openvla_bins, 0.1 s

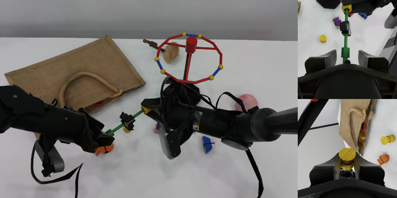R -1 21 616, -83 -20 53, 22 74 63, 22. L -107 81 568, 59 30 75, 57 49 -65, 45. Camera 698, -2 -54 -84

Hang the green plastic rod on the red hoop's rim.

128 128 128 128 128 128 0 129 129 130 128 128 128 115
